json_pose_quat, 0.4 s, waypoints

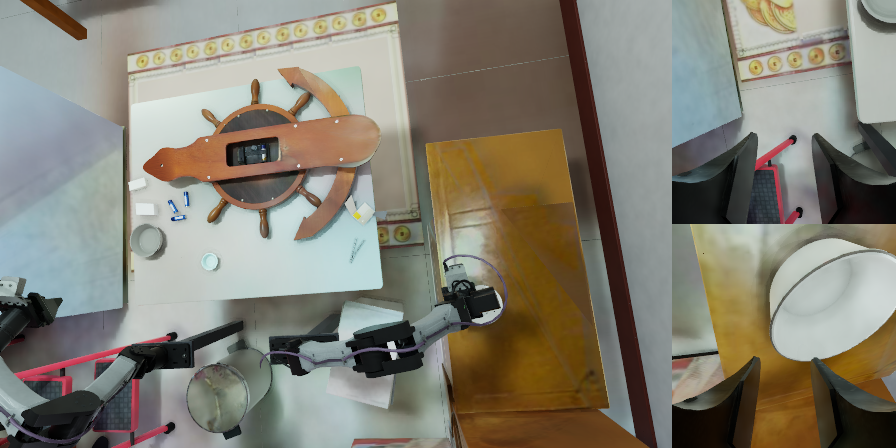R 65 -716 -101, 0 -24 -97, 13 -96 24, 41. L 207 422 215, 64 5 -76, -15 -97 -19, 44. Camera 231 -523 1059, 12 16 -98, -8 -98 -17
{"right": {"position": [0.065, -0.716, -0.101], "rotation": [0.123, 0.990, 0.065, -0.009], "gripper": 0.041}, "left": {"position": [0.207, 0.422, 0.215], "rotation": [0.066, -0.933, 0.106, -0.338], "gripper": 0.044}}

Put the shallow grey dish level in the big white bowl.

{"right": {"position": [0.065, -0.718, -0.093], "rotation": [0.130, 0.989, 0.065, -0.011], "gripper": 0.042}}
